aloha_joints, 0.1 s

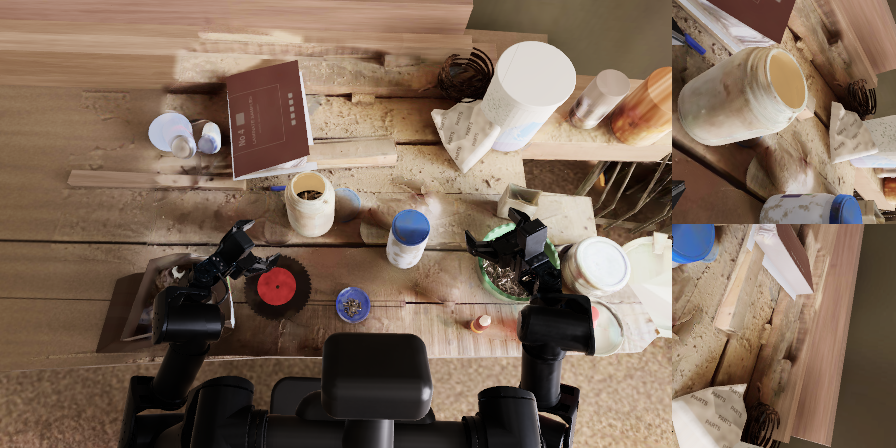R joints 5 -23 -22 -145 -16 69 37, 448 -274 265, 82 43 -37, 48 -88 4, 107. L joints 13 33 12 -147 1 60 -53, 401 221 212, 63 -56 -55, -74 -64 -19, 89. Camera 54 52 1292, 34 1 -94, 3 -100 1
[0.227, 0.577, 0.203, -2.573, 0.016, 1.050, -0.926, 0.84, 0.091, -0.404, -0.384, -2.535, -0.286, 1.201, 0.645, 1.00]

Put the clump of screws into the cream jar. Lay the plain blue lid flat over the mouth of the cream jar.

[0.176, 0.739, -0.009, -2.561, -0.015, 1.019, -0.959, 0.73, 0.081, -0.476, -0.299, -2.513, -0.300, 1.205, 0.686, 1.00]
